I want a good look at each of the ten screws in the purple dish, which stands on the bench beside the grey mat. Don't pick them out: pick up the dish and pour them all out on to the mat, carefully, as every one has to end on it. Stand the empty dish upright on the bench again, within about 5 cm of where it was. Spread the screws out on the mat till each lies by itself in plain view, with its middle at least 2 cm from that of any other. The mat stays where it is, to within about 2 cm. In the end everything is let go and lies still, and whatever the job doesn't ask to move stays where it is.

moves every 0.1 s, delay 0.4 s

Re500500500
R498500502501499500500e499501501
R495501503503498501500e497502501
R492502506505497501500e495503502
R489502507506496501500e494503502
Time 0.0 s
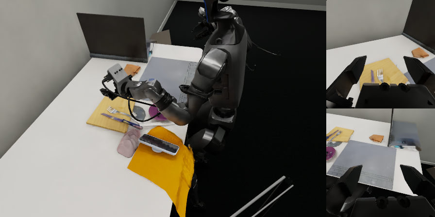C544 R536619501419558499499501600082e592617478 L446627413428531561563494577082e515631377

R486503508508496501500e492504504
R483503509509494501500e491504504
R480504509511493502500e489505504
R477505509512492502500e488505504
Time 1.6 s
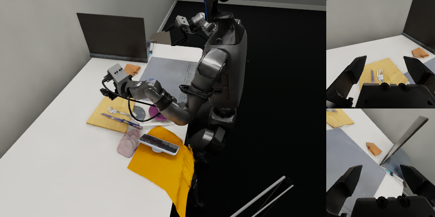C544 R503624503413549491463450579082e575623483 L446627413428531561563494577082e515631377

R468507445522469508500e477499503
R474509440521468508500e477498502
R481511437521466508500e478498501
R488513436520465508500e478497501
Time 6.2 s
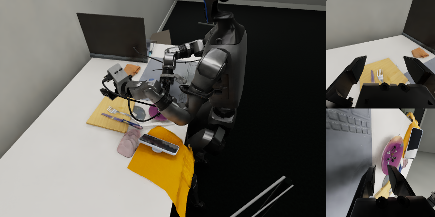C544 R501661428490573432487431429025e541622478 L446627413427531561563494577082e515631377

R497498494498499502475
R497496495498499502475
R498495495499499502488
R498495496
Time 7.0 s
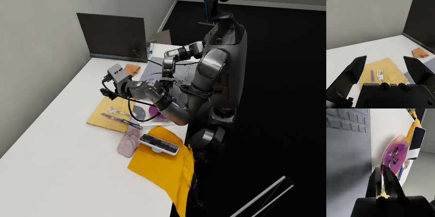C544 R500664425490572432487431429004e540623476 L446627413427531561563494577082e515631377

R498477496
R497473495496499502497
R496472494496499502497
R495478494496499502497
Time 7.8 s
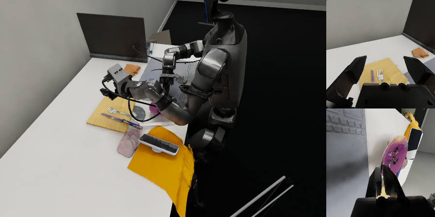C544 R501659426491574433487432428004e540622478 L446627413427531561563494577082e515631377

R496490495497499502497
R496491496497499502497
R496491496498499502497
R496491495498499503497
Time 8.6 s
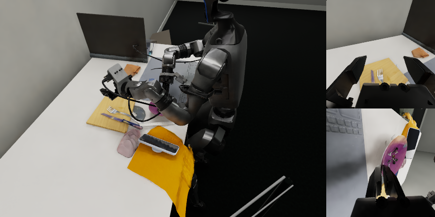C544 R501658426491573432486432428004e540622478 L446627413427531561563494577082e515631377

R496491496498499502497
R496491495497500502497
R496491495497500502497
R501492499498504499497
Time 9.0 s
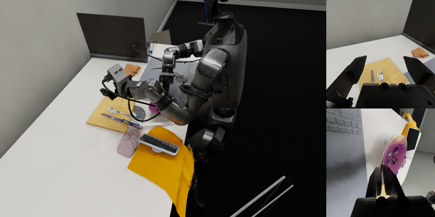C544 R501657426491573432487432428004e540622478 L446627413427531561563494577082e515631377

R506492503498509496497
R508489505498514493497
R507486505498517493497
R506484504497518492497
R506484505497519491497
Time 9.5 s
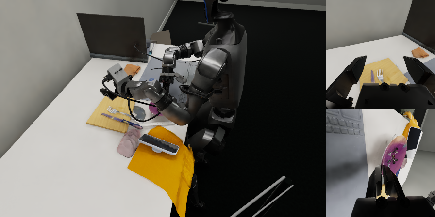C544 R502658427490574434483433428004e542622478 L446627413427531561563494577082e515631377

R504484505496519490497
R504485506495520490497
R503486507494520491497
R502487507494520491497
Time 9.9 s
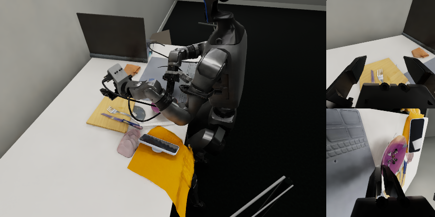C544 R506657430486576437460437433004e551625480 L446627413427531561563494577082e515631377

R500487507494520491497
R500487507493520491497
R499487507492519491497
R499487507492519492497e510498504
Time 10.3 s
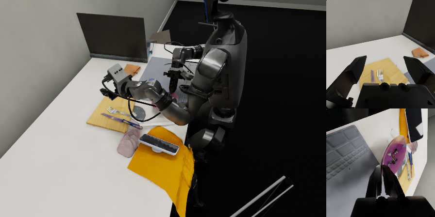C544 R509656433482577438436443448004e558627480 L446627413427531561563494577082e515631377

R498487508491519492497e509497505
R499488509491520492497
R497488508489519493497
R495488511490518494497
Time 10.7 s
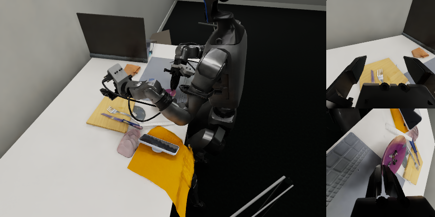C544 R510654437477576439418451469004e564628479 L446627413427531561563494577082e515631377

R495488512490514495497
R495489513491511496497e503495507
R495489514492509497497e503493510
R496491515492509497497
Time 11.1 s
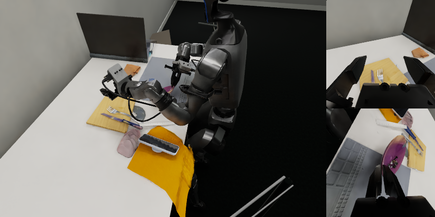C544 R510652441471574439409460494004e567627480 L446627413427531561563494577082e515631377

R495490513493509499497
R497492515494509500497
R498493516496510500497
R498493516496510500497
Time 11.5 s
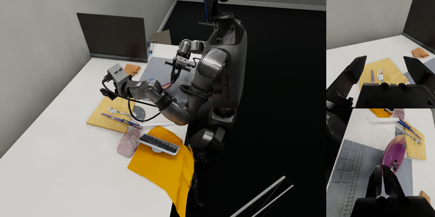C544 R509651447468571438406467511004e569626482 L446627413427531561563494577082e515631377

R497493515497510501497
R498492515497510502497
R499493516497510502497e510495503
R499492516498509502497e509495503
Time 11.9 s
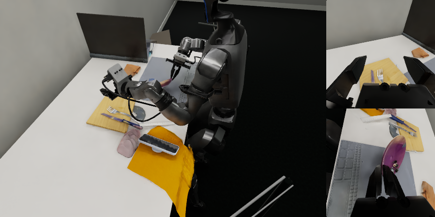C544 R509650452463569438407471524004e572625482 L446627413427531561563494577082e515631377

R499492515498509502497
R498492515498510502497
R498492516498510503497
R498492516498510503497
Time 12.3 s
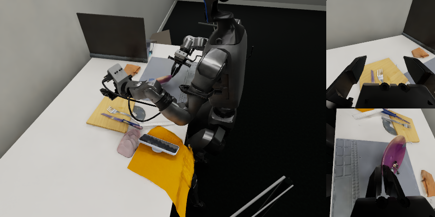C544 R509650458456568441411473536004e575624482 L446627413427531561563494577082e515631377

R498493516498510503497
R498493516498510502497
R498493516498510502497
R498494517498510502497
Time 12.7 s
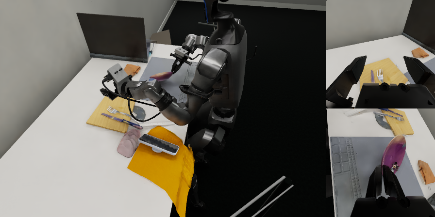C544 R510649465448567446416475549004e579623482 L446627413427531561563494577082e515631377

R498495517499510502497
R499495517500510502497
R499495517501510502497
R500495517501510502497
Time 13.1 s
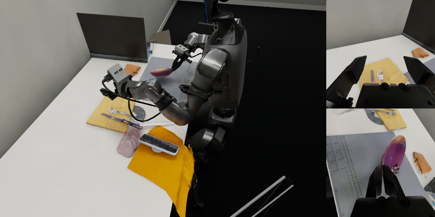C544 R510649470443566451422475557004e581623481 L446627413427531561563494577082e515631377

R504494512501509503497
R510494507500508503497
R512493503500508503497
R512492503501507503497
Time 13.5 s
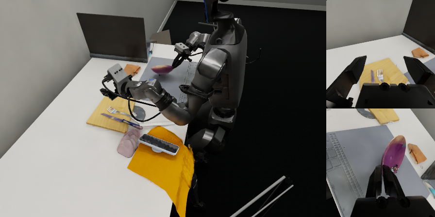C544 R510649476437567460431476568004e583623480 L446627413427531561563494577082e515631377

R512492503501507503497
R512493503501507503497
R509493496500502503497
R507492490499497504497
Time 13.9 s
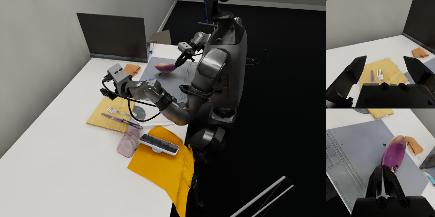C544 R515649479434567466438476575004e588622477 L446627413427531561563494577082e515631377

R506492485498493504497
R506493483498493503497
R506493482498493503497
R506493482498493503497
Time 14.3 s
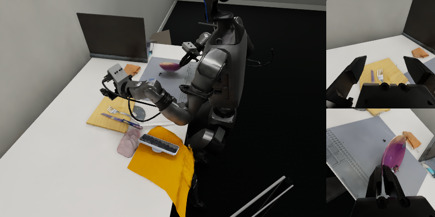C544 R520649479432567470442476578004e593621473 L446627413427531561563494577082e515631377

R503494480497489502497
R500494479497486502497
R499495478497485502497
R498496478496485501497
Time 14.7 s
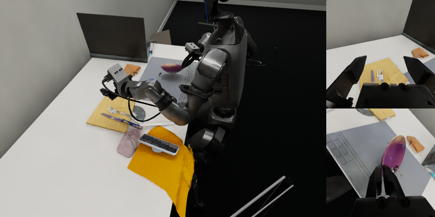C544 R523648475433565465438477575004e595620472 L446627413427531561563494577082e515631377

R497495478496483501497
R497495478496483501497
R498496478495483500497
R499496479495484500497
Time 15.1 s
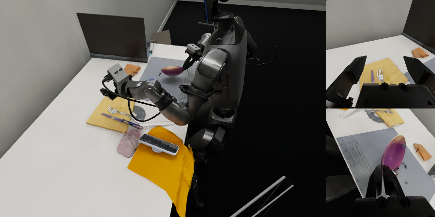C544 R523648469439564454428478566004e594619473 L446627413427531561563494577082e515631377

R499497485496488500497
R499497486495489500497
R497496486495488500497e488497514
R497495486495488500497e488496515
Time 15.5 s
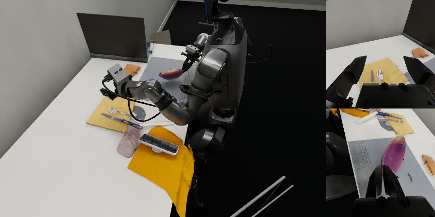C544 R522647463449562441417481552004e591620477 L446627413427531561563494577082e515631377

R498496486495489499497
R496495486494491499497
R496495488495491499497
R498496491496492499497
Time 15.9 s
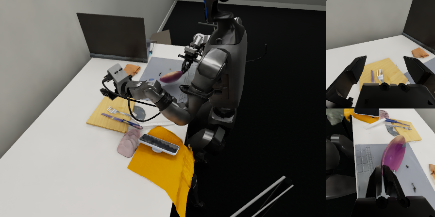C544 R521647458460561431409484539004e586621480 L446627413427531561563494577082e515631377

R498496492496493499497e490494512
R497496493496494499497e490493513
R496495492496494499497
R495495491495495500497
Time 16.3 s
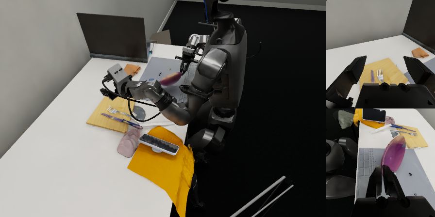C544 R520646455467558426406487532004e582620484 L446627413427531561563494577082e515631377

R496495493496496499497
R497496494496496499497
R497495494496496500497e492495508
R496495495496496500497e492494508
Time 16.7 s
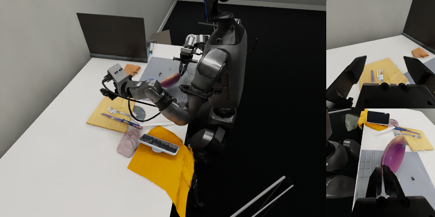C544 R519646454473556422404490526004e578619487 L446627413427531561563494577082e515631377

R496495494497496500497
R495494493496497500497
R497495495497497501497
R497495496497497500497
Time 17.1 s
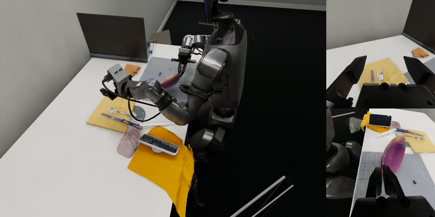C544 R518646453477555420403493522004e575619488 L446627413427531561563494577082e515631377

R496495496497497501497e492495506
R495494495496497500497e491494507
R496495495496497500497
R496494495496497500497
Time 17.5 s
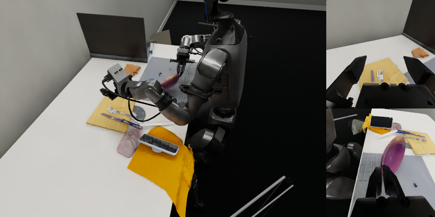C544 R517646452480553418402495520004e573618489 L446627413427531561563494577082e515631377

R497494497498498501497
R497494497
R498495497
R498494497
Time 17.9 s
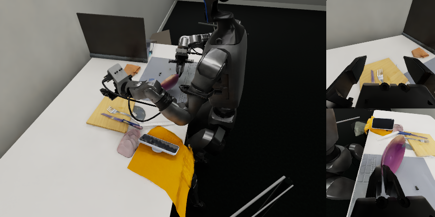C544 R517645451484552416402497517004e571617491 L446627413427531561563494577082e515631377

R498494498499499502497
R498494498
R498494497499499503497
R497494498499499503497
R498494498499499503497
R498494498
R498495498
R498495498
R498495498
R496489500495499499497
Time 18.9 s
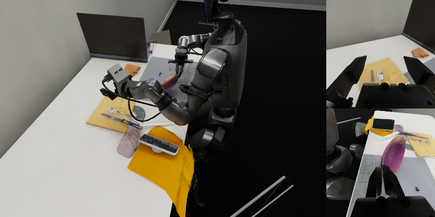C544 R516645450485552416401498516004e570617491 L446627413427531561563494577082e515631377

R495484502492499496497
R493479504489500494497
R494483503491500496497
R495488502494500499497e495493506
R496492500497500502497e497493505
R498494499
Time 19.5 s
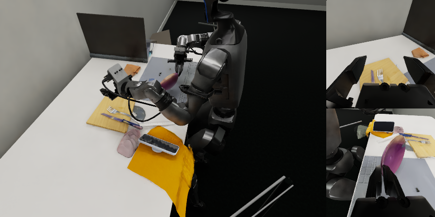C544 R516643451487548413401502516004e568617491 L446627413427531561563494577082e515631377

R497494497498500502497
R498494499
R498494499
R498494499
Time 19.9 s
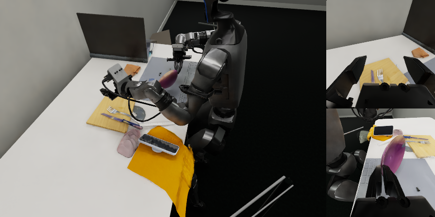C544 R515641452489544411402507516004e567615493 L446627413427531561563494577082e515631377

R498494499
R498494499
R498494499
R498494499
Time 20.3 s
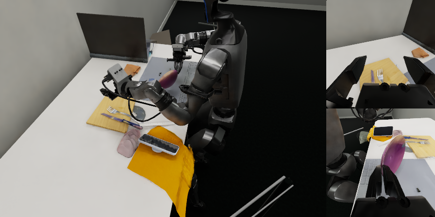C544 R515641452488544411402508516004e567615493 L446627413427531561563494577082e515631377

R498494499
R498494499
R498495499
R498495499
R497495499
R498495500
R498496500
R498496500
R497496499
R497495499
R498496500
R498496500
R497497494503495505497
R496499488507491509497
R496502484510488511497
R497503483510487512497
R497504483510487512497e486496502
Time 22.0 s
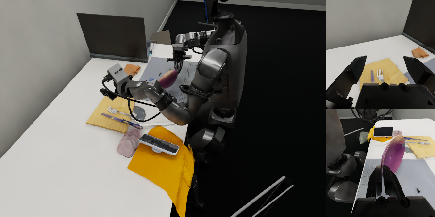C544 R515641452489544411402507516004e566615493 L446627413427531561563494577082e515631377

R498504483511486513497e486496502
R499506484510486513497
R498506483510486514497
R497506484509485516497
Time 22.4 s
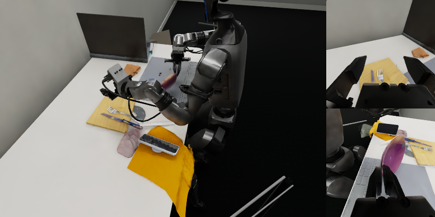C544 R514642446495553415400494502004e562615493 L446627413427531561563494577082e515631377

R496505484509485516497
R495506485509484517497
R495506485509484518497
R494507485508483519497
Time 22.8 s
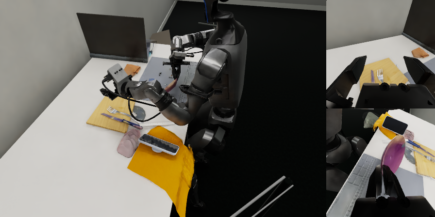C544 R513645441500562422403480484004e558615492 L446627413427531561563494577082e515631377

R493507486507483519497
R492507487506483520497
R492507488506483520497
R490507488505483520497
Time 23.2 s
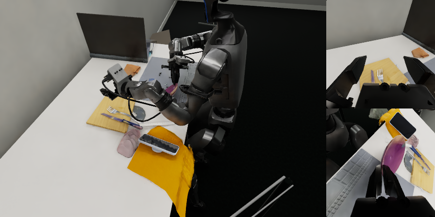C544 R512647437501569428412467467003e554617491 L446627413427531561563494577082e515631377

R489507488504483520497
R489507489503484520497
R488506489502484519497
R491503492501489513497
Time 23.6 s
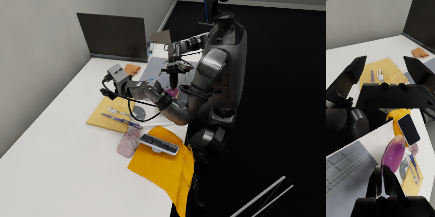C544 R510650433499574433429452448003e550618488 L446627413427531561563494577082e515631377

R492502493500490512497
R491502493499490512497
R490501492499490512497
R491501493499490511497
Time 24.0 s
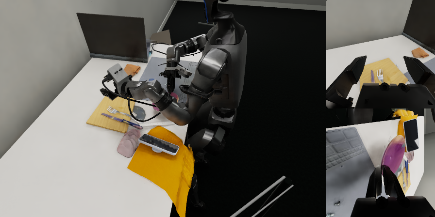C544 R507654430495576435450441436003e546619486 L446627413427531561563494577082e515631377

R492500493499491510497
R491500493499492510497
R492500493499493509497
R492499494499494508497
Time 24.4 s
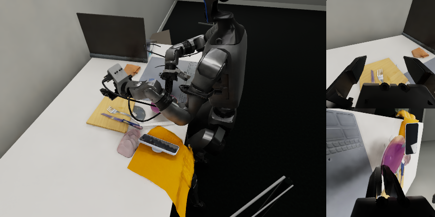C544 R504655428493575434465436432003e543619484 L446627413427531561563494577082e515631377

R493498494499494507497
R493498495499495507497
R493498495499495506497
R494498495499495506497
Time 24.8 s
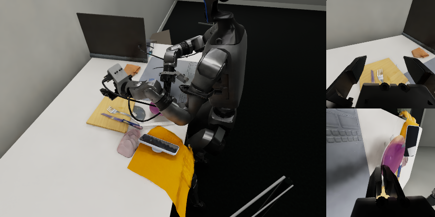C544 R502657426491573433477433430003e541619482 L446627413427531561563494577082e515631377

R495498495499497504497
R497499496499498503497
R497499496
R498500497
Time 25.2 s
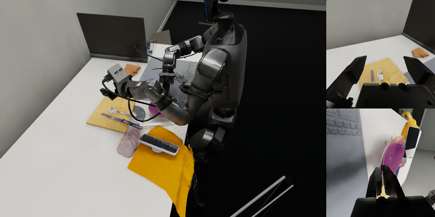C544 R501658425490573432484431429003e539619481 L446627413427531561563494577082e515631377

R498500497
R498500497
R499500496
R499500496
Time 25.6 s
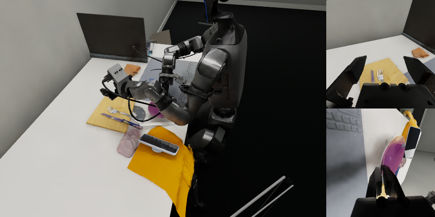C544 R500659425490572432487431429003e539619481 L446627413427531561563494577082e515631377

R499501496
R499501496
R499500496
R498498496
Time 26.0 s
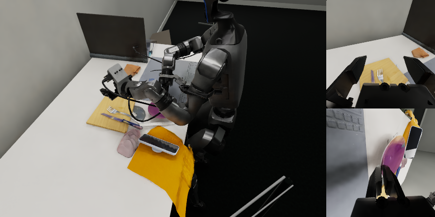C544 R500660425489572432487431429003e539619480 L446627413427531561563494577082e515631377

R498497496
R499496496
R499495496
R498495496
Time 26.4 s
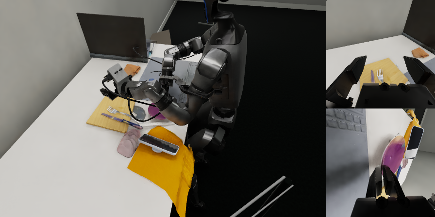C544 R500661425489572432487431429003e539619480 L446627413427531561563494577082e515631377

R498495496
R498495496
R498495496
R498495496
R498495496
R498495496
R499496497
R499496497
R499497498
R499498498
R499498499
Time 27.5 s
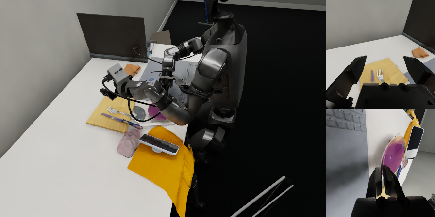C544 R500661425490572432487431429003e538619480 L446627413427531561563494577082e515631377

R499498499
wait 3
R500502501
R502506501
R502509502
R502510502
R502507502501500499521
R502505501501500499521
